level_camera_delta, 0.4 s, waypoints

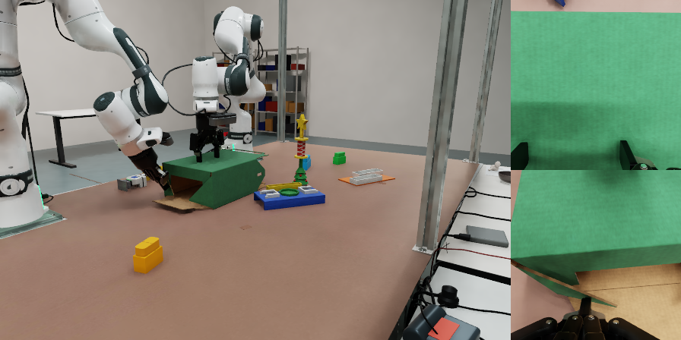R -306 342 1164, 32 83 45, 76 6 -65, 0. L -169 273 1256, 1 100 0, -58 1 -81, 89. Camera 397, 0 24 97, 100 0 0

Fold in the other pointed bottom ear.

R512503515502498502501 L494523513500500500500
